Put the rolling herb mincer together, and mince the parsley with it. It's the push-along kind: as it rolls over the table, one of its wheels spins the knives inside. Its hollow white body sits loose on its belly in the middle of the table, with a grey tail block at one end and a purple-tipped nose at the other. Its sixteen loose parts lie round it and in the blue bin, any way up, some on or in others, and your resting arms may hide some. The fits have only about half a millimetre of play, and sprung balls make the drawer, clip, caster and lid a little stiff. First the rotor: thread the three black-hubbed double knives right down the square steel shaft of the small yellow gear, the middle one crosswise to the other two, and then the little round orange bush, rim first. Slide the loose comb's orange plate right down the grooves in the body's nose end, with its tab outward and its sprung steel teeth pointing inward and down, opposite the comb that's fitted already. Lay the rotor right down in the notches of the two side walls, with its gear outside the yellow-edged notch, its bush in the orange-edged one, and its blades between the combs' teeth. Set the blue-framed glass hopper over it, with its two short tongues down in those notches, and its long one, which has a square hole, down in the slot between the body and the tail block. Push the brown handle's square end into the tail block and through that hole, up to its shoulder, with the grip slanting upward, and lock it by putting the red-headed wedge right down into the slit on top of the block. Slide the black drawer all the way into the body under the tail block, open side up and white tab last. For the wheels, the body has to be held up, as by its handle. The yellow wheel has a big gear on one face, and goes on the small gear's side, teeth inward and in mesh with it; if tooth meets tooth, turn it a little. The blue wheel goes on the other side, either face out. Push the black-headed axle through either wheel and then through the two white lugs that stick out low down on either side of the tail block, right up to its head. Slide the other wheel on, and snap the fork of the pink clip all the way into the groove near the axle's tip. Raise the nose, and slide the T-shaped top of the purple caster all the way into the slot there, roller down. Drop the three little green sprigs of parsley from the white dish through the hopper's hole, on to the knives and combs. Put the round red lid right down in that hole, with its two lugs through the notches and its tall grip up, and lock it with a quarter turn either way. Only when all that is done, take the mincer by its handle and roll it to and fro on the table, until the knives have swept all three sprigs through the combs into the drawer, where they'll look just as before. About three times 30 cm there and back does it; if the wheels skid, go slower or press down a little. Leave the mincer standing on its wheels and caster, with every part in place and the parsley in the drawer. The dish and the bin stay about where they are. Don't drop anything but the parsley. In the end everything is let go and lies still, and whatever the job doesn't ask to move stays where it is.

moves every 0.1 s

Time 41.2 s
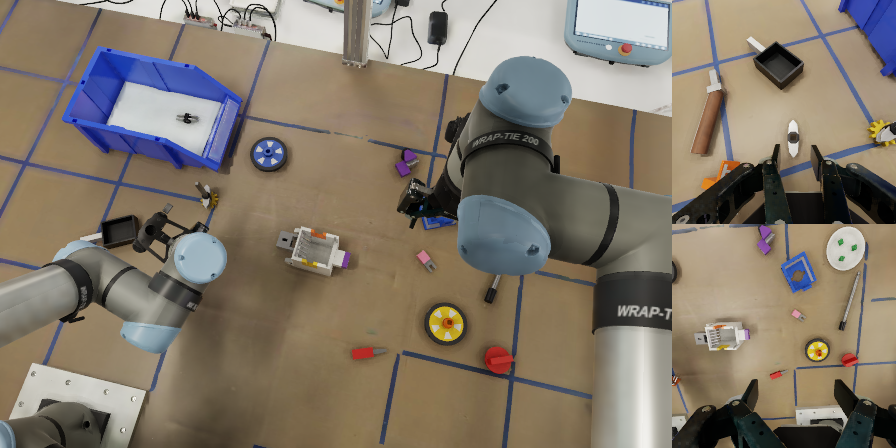C572 R538664298496599487596500471087 L413730308457587525550500587038

L494512502
L492515503
L491518504
L492515503
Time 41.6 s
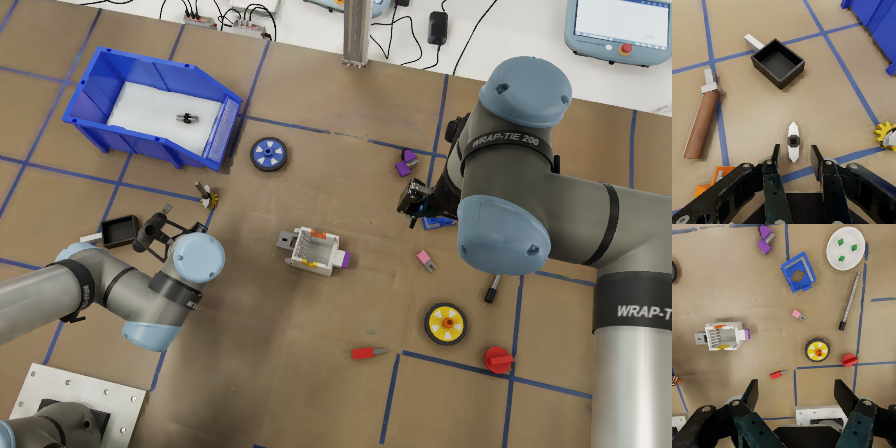C572 R538664298496599487596500471087 L411734309457587525550500587038

L492516504
L491517504
L493514503
L494511502
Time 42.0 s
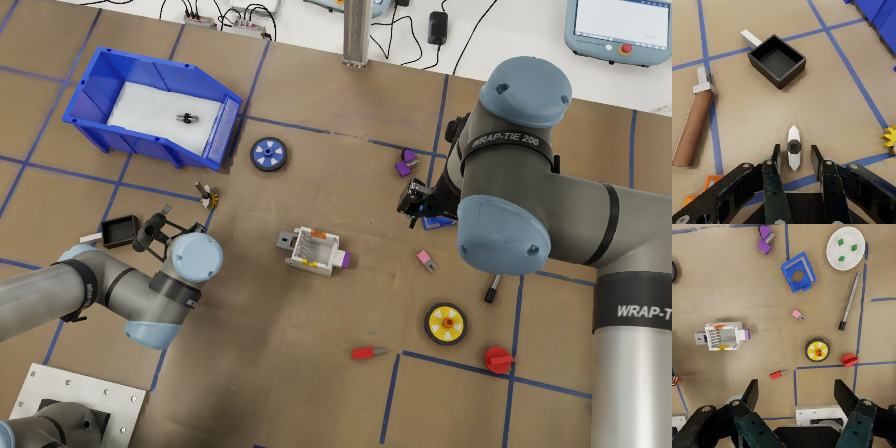C572 R538664298496599487596500471087 L409737310457587525550500587038

L495508501
L496507501
L497506501
L498504500500500500462
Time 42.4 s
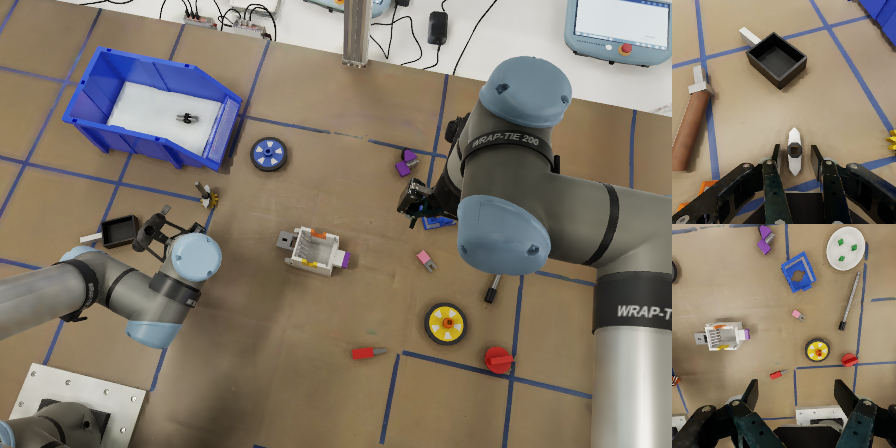C572 R538664298496599487596500471087 L408739311457587525550500587038

L498503500500500500462
L499502499500500500462
hold
L499501499500500500472
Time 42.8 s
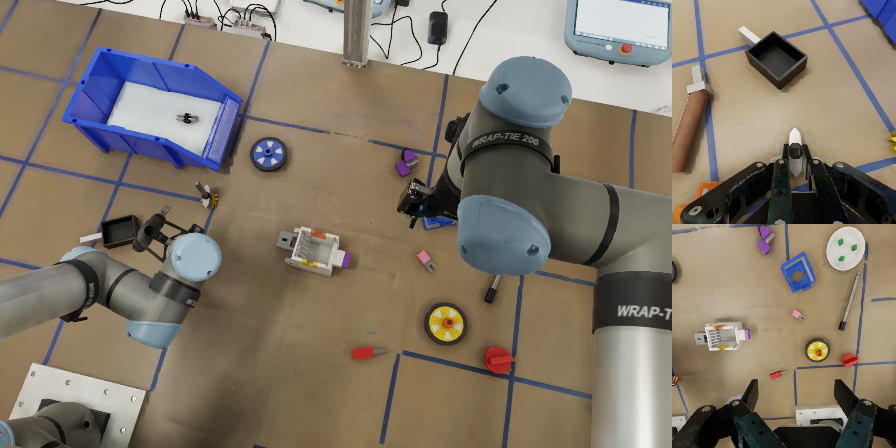C572 R538664298496599487596500471087 L408740311457587525550500587017

L499500499500500500483
L499500499500500500483
L499500499500500500483
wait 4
L500498499
L500495499
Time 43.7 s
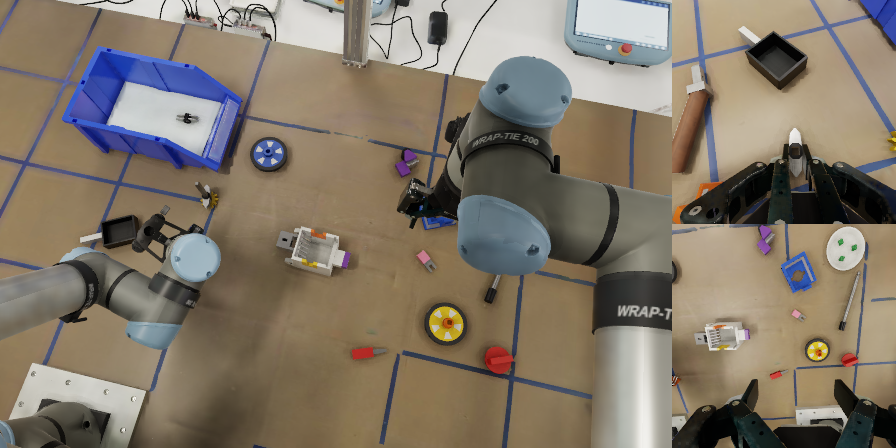C572 R538664298496599487596500471087 L408740311457587525550500587017

L500489499
L500483500
L500479500
L501478501
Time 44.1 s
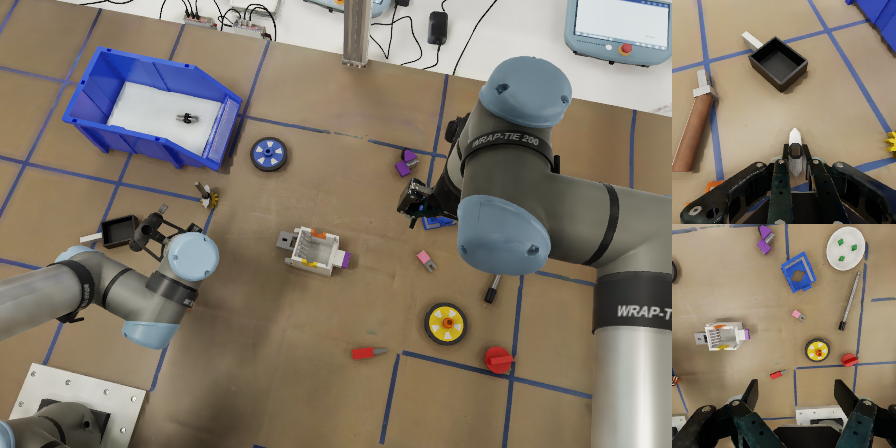C572 R538664298496599487596500471087 L408737311457587525550500587017

L501476501
L501475501
L501474501
L501475500
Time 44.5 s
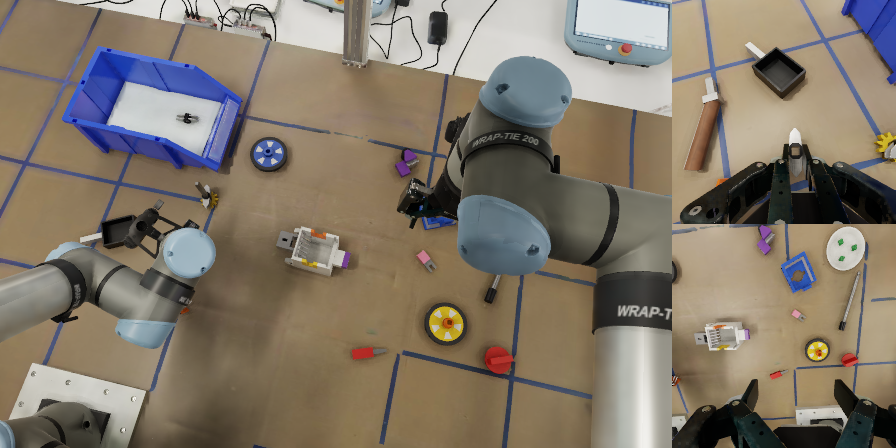C572 R538664298496599487596500471087 L408731311457587525550500587017

L501481500
L500487500
L500492500
L500496501
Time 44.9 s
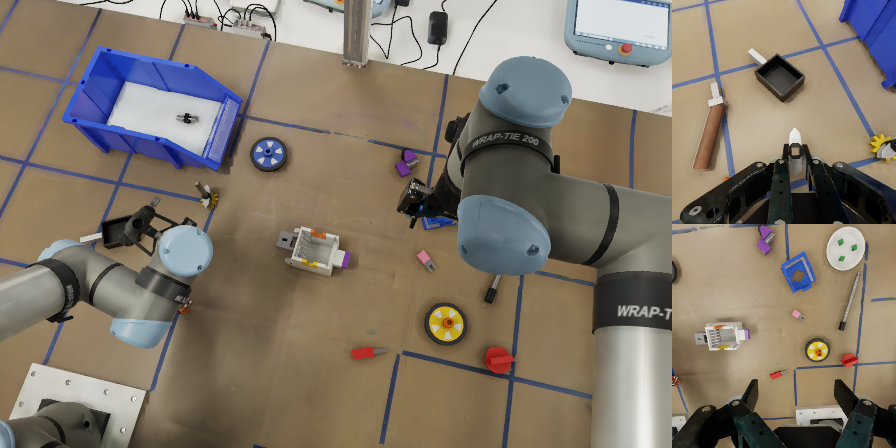C572 R538664298496599487596500471087 L408728311457587525550500587017

L501497501
L501498501
hold
hold
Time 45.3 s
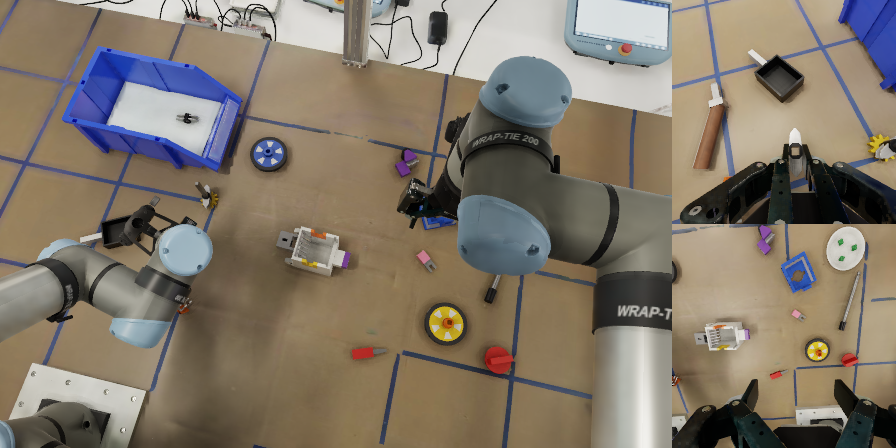C572 R538664298496599487596500471087 L408727311457587525550500587017

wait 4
L501499502500499500490
L505496510500496500490
L511491521500492499490
L517485534499487499490
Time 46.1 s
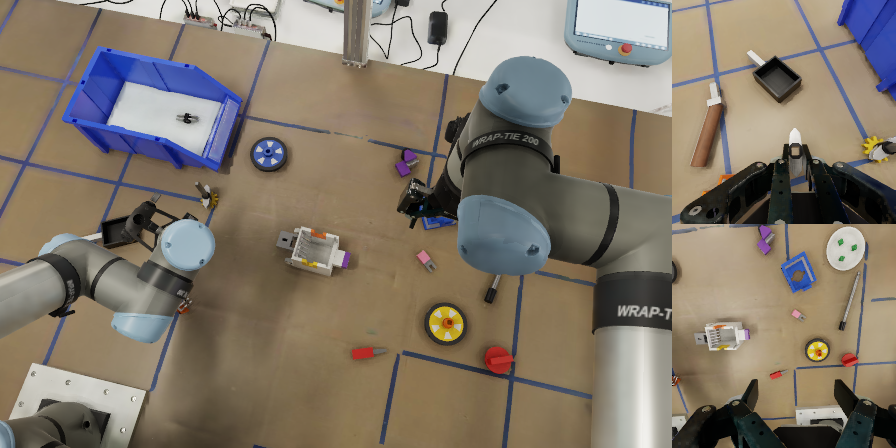C572 R538664298496599487596500471087 L409726313456587524547500588017

L523478545499482498490
L527471553499477498490
L529464558499474499490
L529458558499472500490
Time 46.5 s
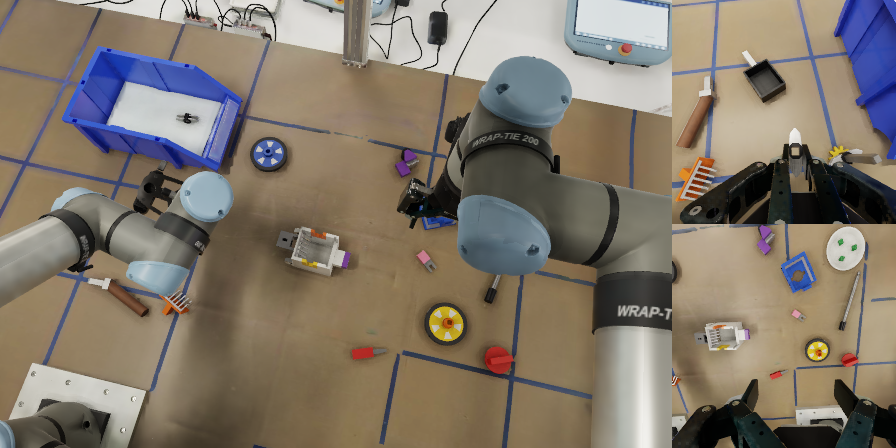C572 R538664298496599487596500471087 L415719325454588516532500595017

L527455555499471501490
L524453549499472501490
L520455542500475502490
L515461533500479502490
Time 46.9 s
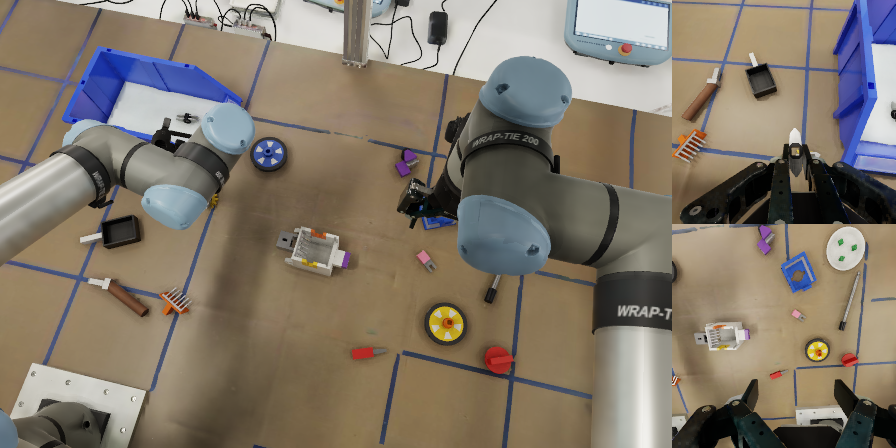C572 R538664298496599487596500471087 L422708338451587504509500600017

L510470523500484501490
L506481514500489501490
L503489508500494501490
L501495504499497500490
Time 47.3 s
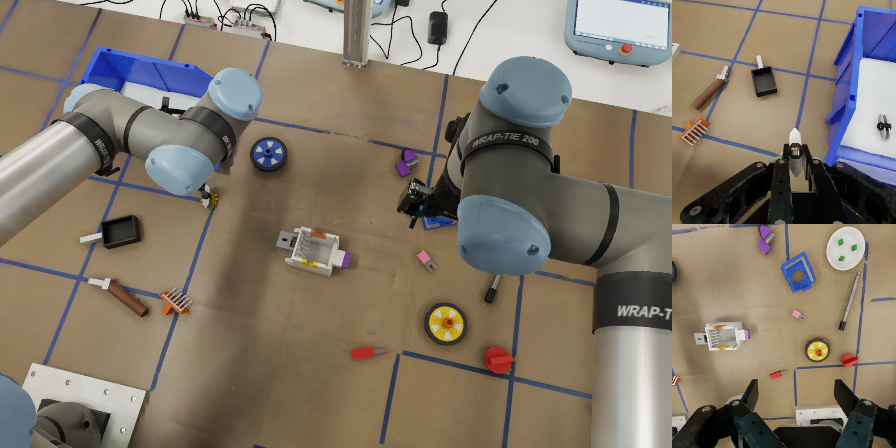C572 R538664298496599487596500471087 L424702342450587499499500600017

L500499502
hold
hold
hold
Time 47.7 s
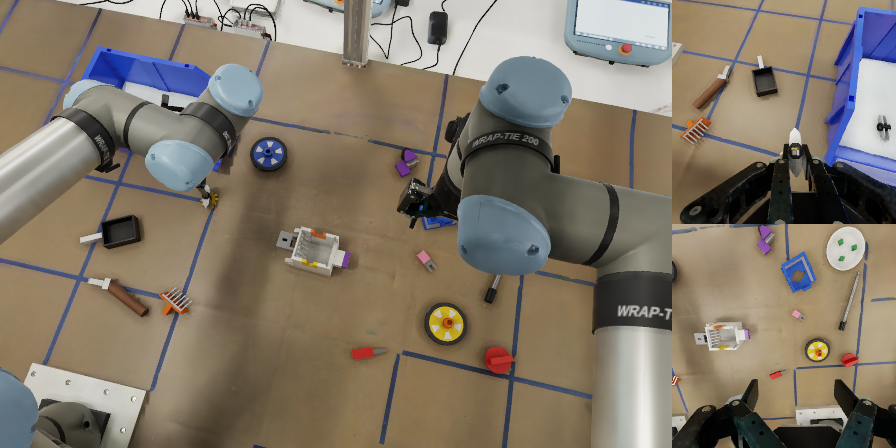C572 R538664298496599487596500471087 L424702342451587498498501600017

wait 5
L500505500
L500509500
L500510500
L500512500
L500513500501500501490
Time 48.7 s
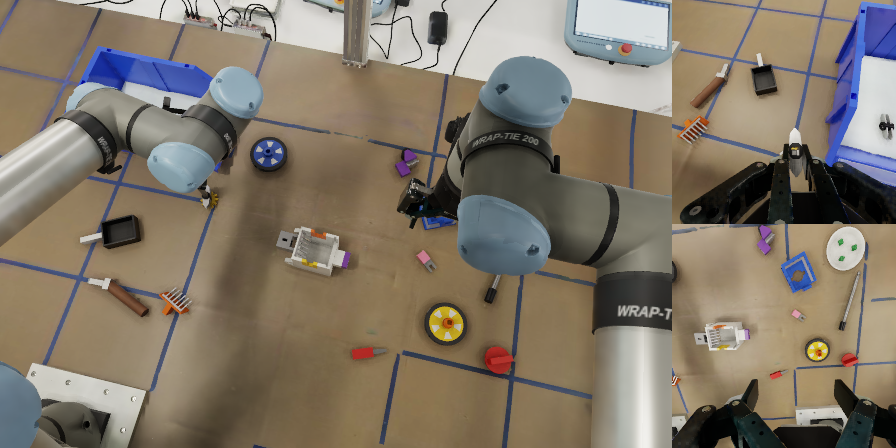C572 R538664298496599487596500471087 L424704342451587498498501600017

L500513500
L500514500
L500513500
L500512500
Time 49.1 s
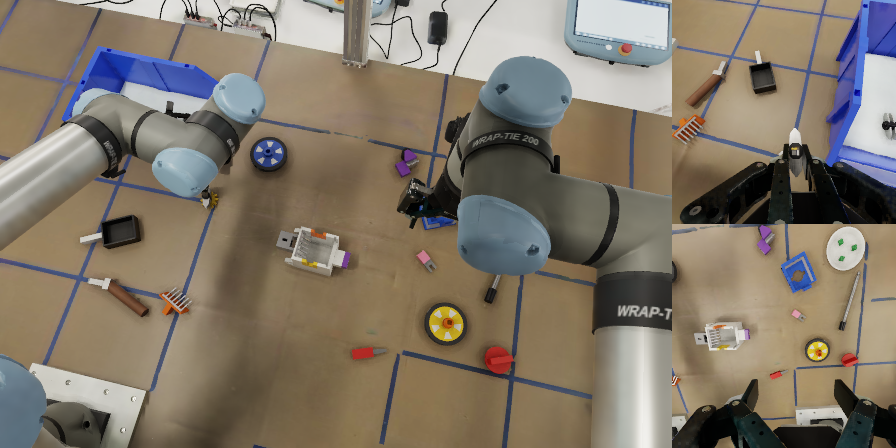C572 R538664298496599487596500471087 L424708343450587499498500600017

L500511500
L500509500
L501507500
L501506499
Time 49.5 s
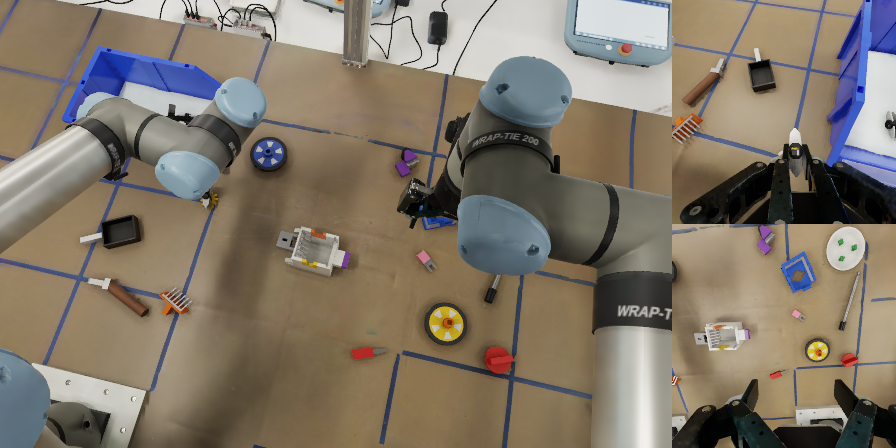C572 R538664298496599487596500471087 L424710343450587499498500600017

L500505499
L500505499
L500505499
L500505500
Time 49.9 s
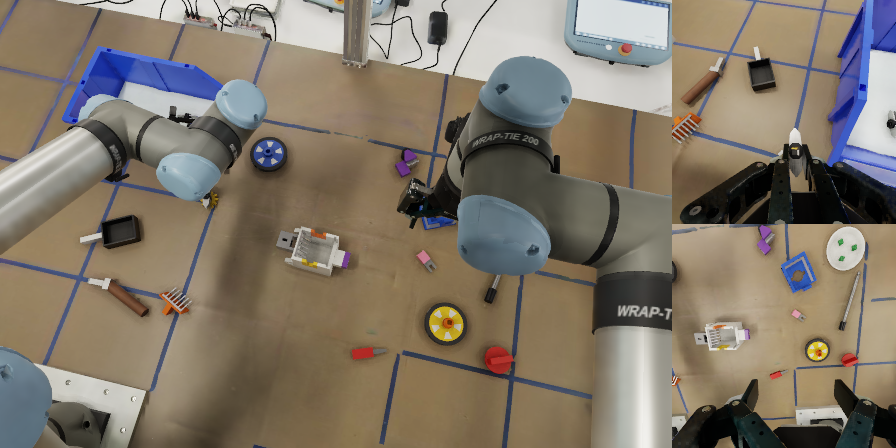C572 R538664298496599487596500471087 L424711343450587499498500600017

L500505500
L500505500
L500505500
L500505499
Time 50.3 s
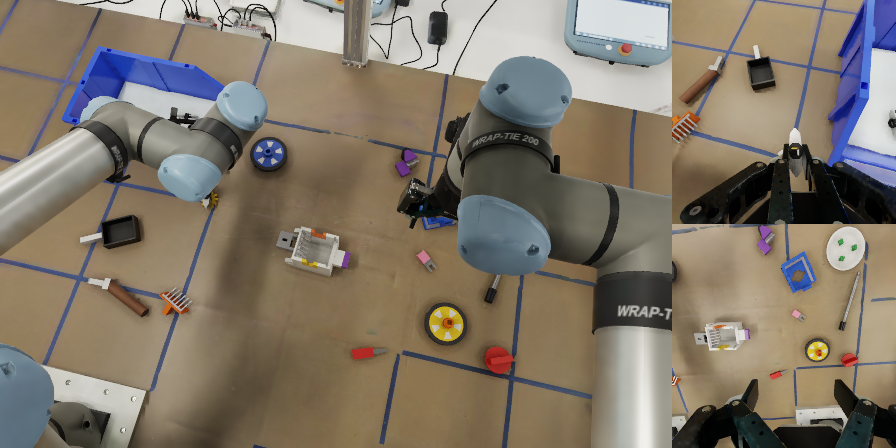C572 R538664298496599487596500471087 L424712343450587499498500600017

L500504499
L500504499
L500504500
L500503500
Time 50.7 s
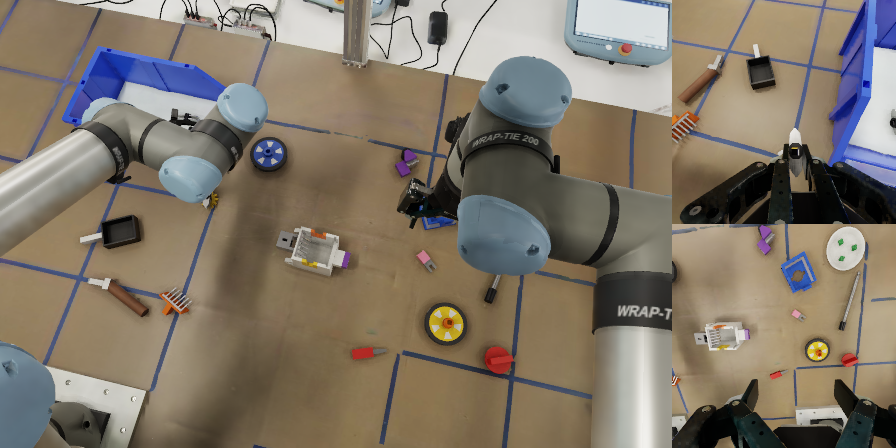C572 R538664298496599487596500471087 L424713343450587499498500600017

L500504500
L500504500
L500503499
L500504499
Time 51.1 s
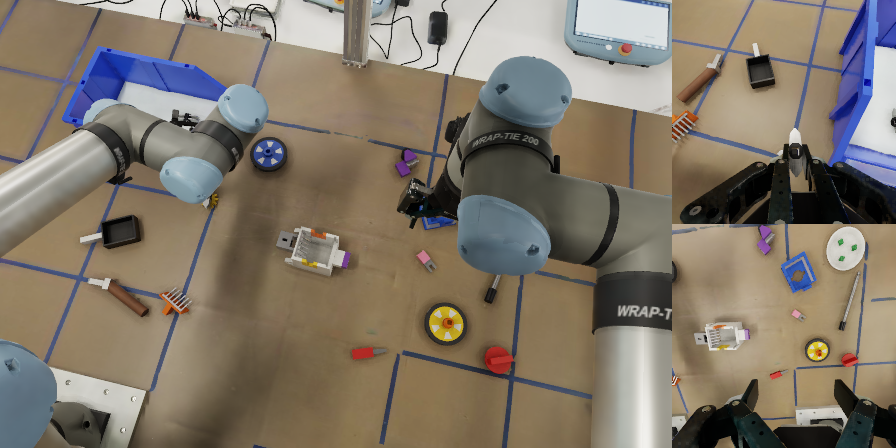C572 R538664298496599487596500471087 L424714343450587499498500600017

L500504499
L500503500
L500503500
L500503500
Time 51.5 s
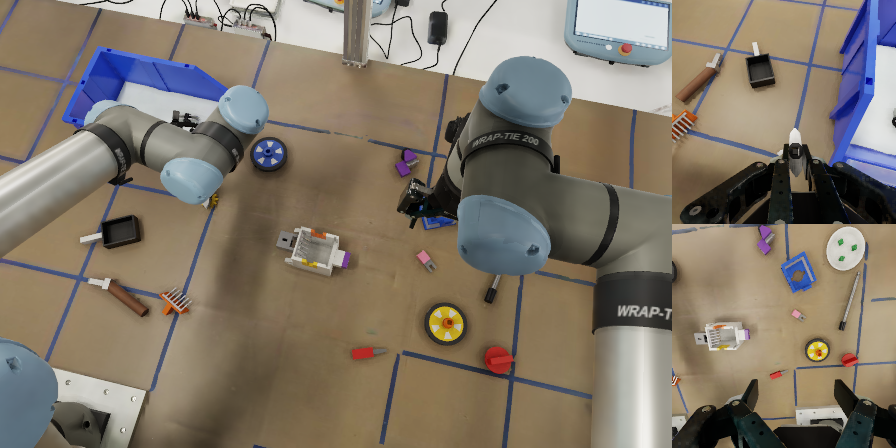C572 R538664298496599487596500471087 L424714343450587499498500600017

L500503500
L500502500
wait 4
L500505499
L500509499
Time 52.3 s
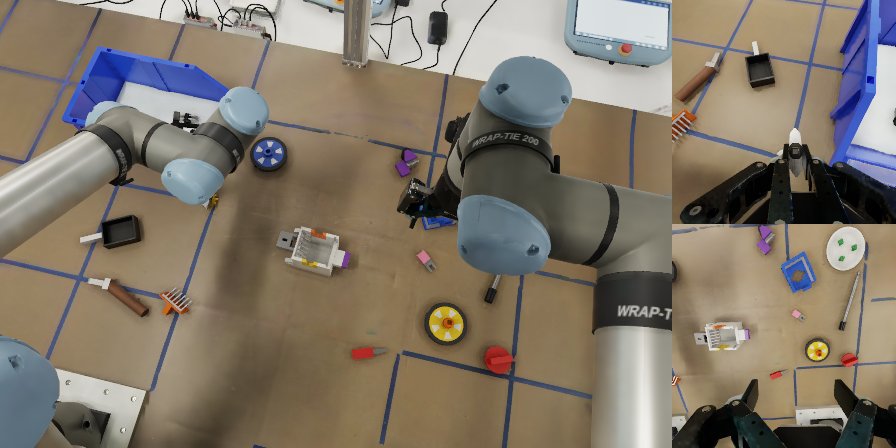C572 R538664298496599487596500471087 L424715343450587499498500600017

L500514500
L500516500
L500513500
L500513500
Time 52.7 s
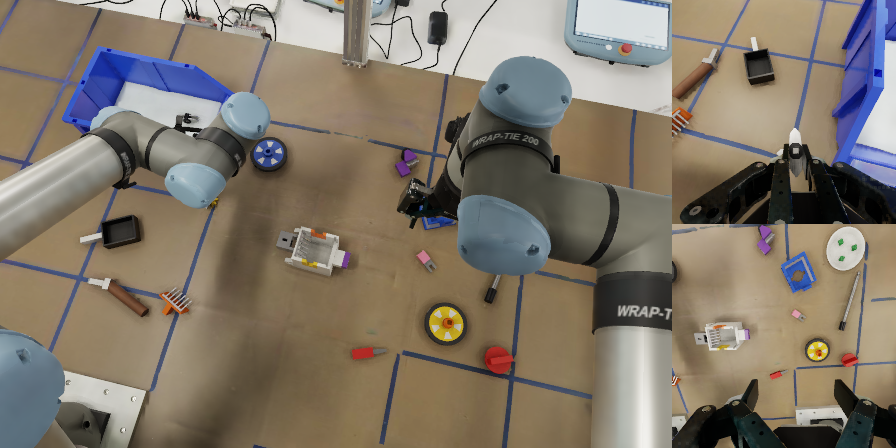C572 R538664298496599487596500471087 L424719343450587499498500600017

L500513500
L500512500
L500512500
L500512500
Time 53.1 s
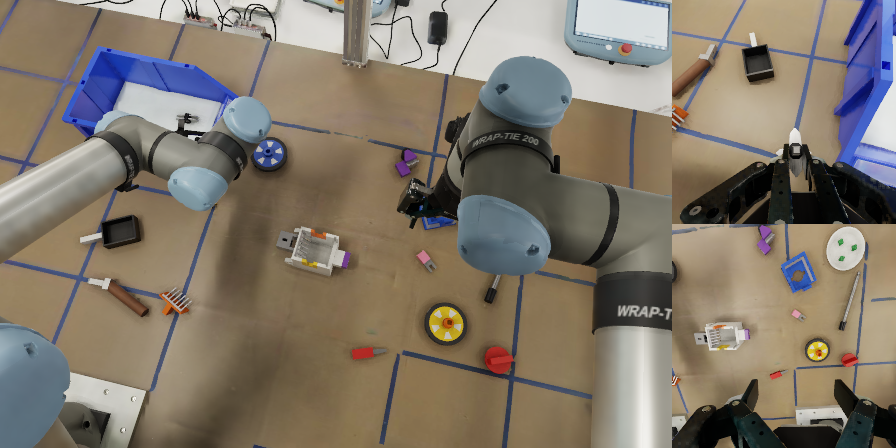C572 R538664298496599487596500471087 L424722342450587499498500600017

L500511500
L500509500
L500508500501500499490
L500508500
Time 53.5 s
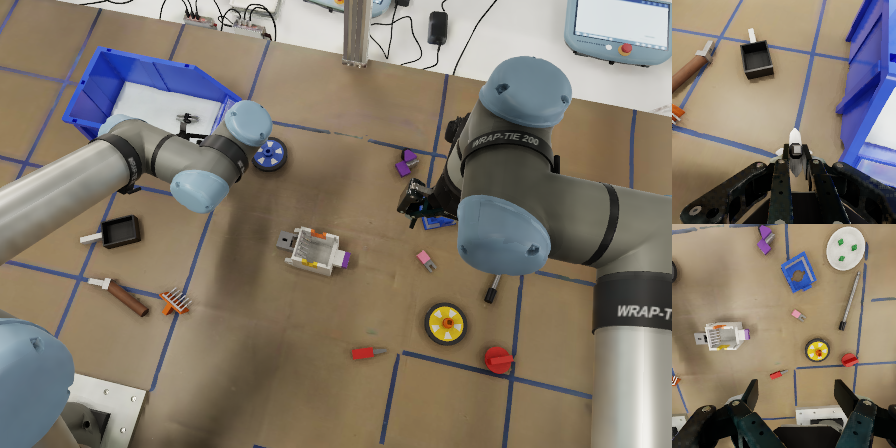C572 R538664298496599487596500471087 L424724342450587499498500600017

L500508500
L500508500
L500507501
L500505501
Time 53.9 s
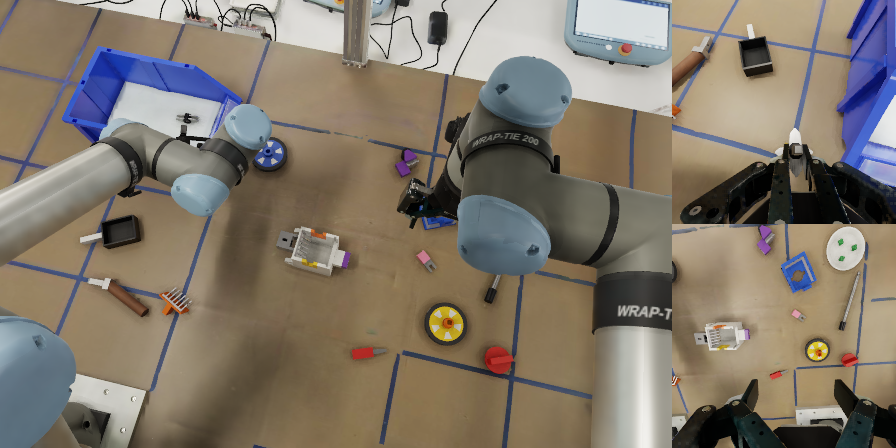C572 R538664298496599487596500471087 L424726342451587500498499600017

L500505500
L500505500
L500505500
L500505500
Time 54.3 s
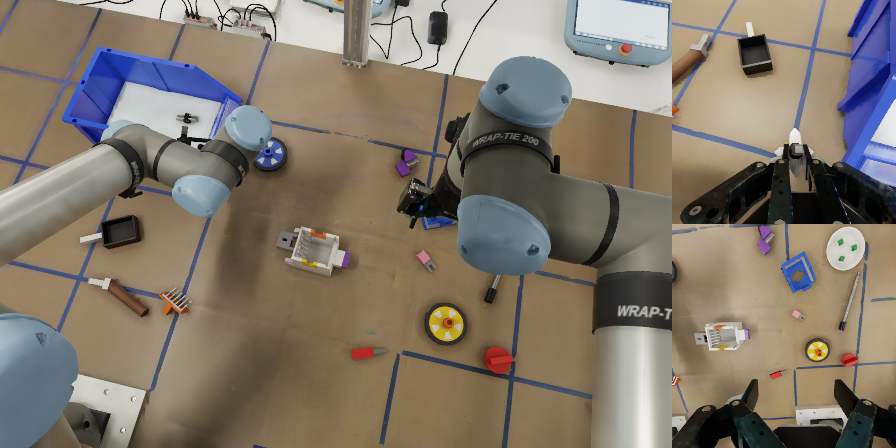C572 R538664298496599487596500471087 L424727343451587500498499600017

L500504500
L500504500
L500504500
L500504500
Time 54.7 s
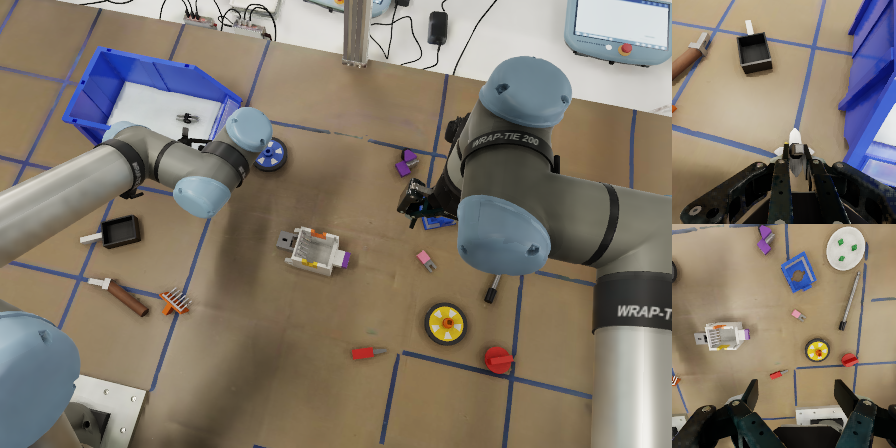C572 R538664298496599487596500471087 L424728343451587500498499600017

L500504500
L500504500
L500504500
L500503500
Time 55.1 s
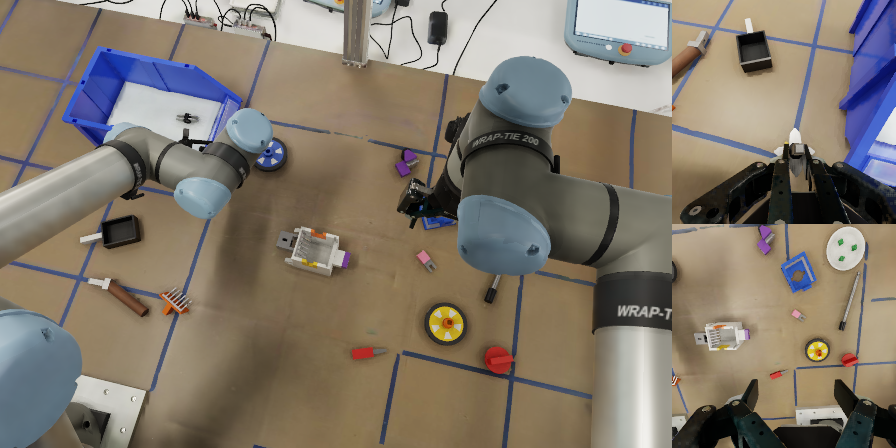C572 R538664298496599487596500471087 L424729343451587500498499600017

L500503500
L500503500
L500502500
hold
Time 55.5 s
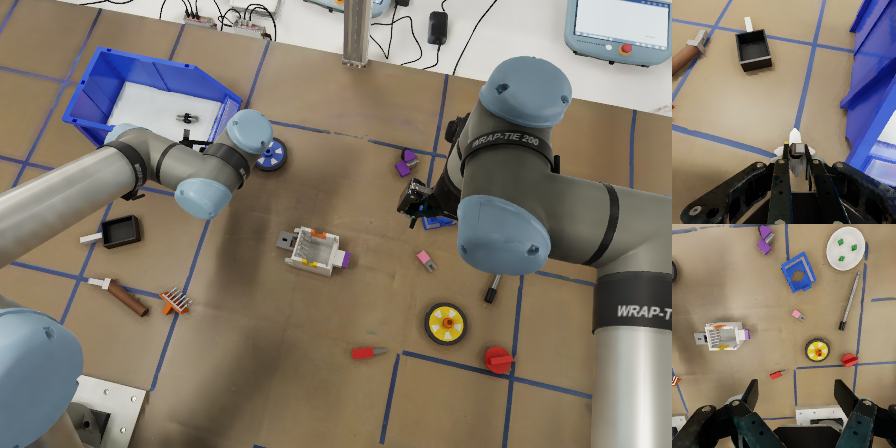C572 R538664298496599487596500471087 L424730342451587500498499600017

hold
hold
hold
L500500500500500500521
L500500500500500500521
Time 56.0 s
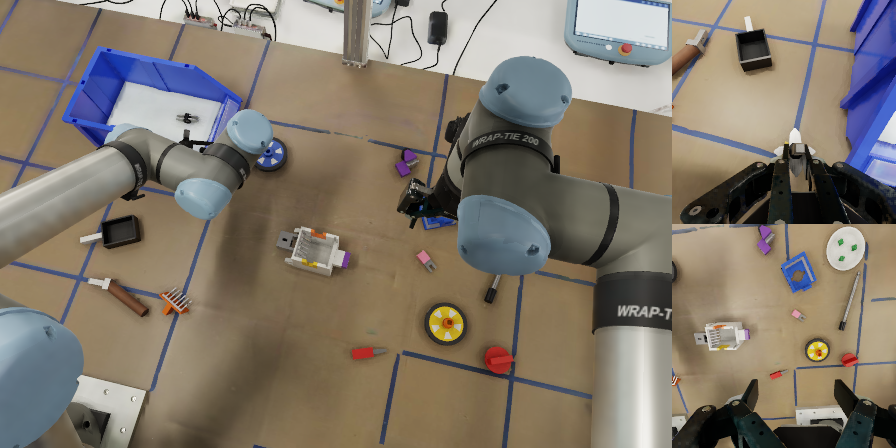C572 R538664298496599487596500471087 L424730342451587500498499600017

L500500500500500500521
L500500500500500500521
L500500500500500500518
hold
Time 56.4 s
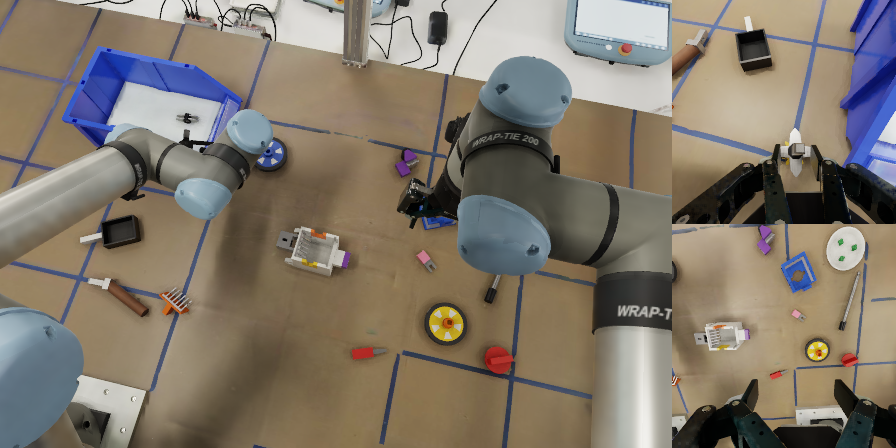C572 R538664298496599487596500471087 L424730342451587500498499600038

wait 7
L503495500
L506490500
L507487500
L510483501
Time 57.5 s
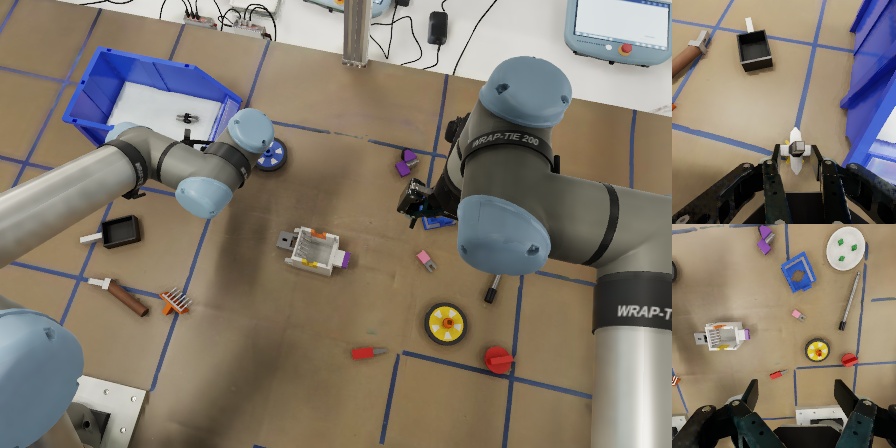C572 R538664298496599487596500471087 L424729342450587499498499600038

L511480501
L511481501
L511480501
L512479501
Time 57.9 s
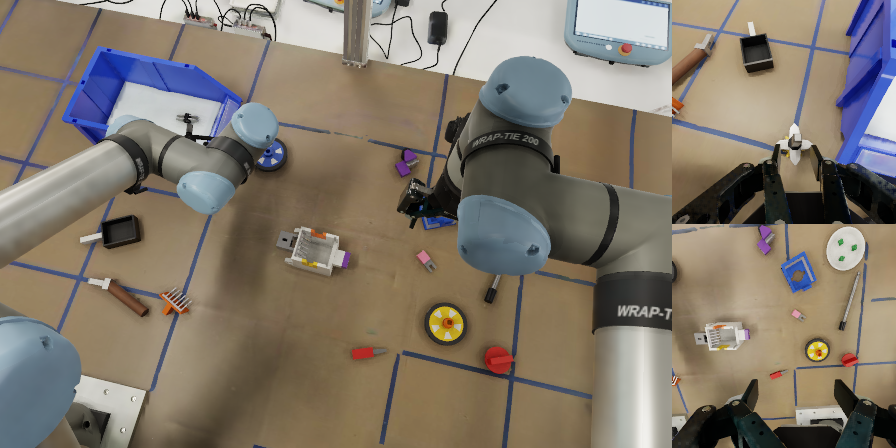C572 R538664298496599487596500471087 L427725342450587499498499600038

L511480500
L511479500
L512478500
L511480500
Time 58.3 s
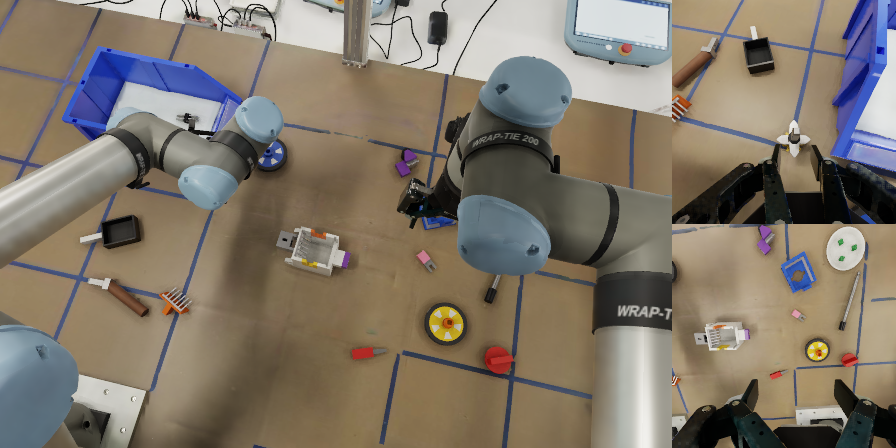C572 R538664298496599487596500471087 L429720342450587499498499600038

L511479500
L512479501
L511480501
L511479501
